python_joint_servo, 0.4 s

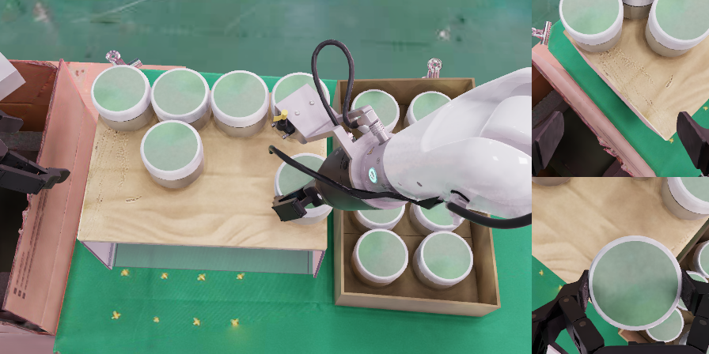R joints 116 -73 -81 74 -98 -77 106, 529 -14 251, 31 26 -91, 64 -77 -1, 84. L joints -120 45 79 -36 78 85 -37, 546 327 295, 33 -33 -88, -69 -72 0, 96. Camera 235 28 969, 39 1 -92, 4 -100 0
right.servo_j([2.022, -1.277, -1.420, 1.288, -1.703, -1.336, 1.856])
right.gripper.move(0.084)
left.servo_j([-2.099, 0.785, 1.375, -0.633, 1.361, 1.478, -0.640])
left.gripper.move(0.096)

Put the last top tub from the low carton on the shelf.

right.servo_j([1.999, -1.324, -1.430, 1.238, -1.722, -1.310, 1.844])
right.gripper.move(0.070)
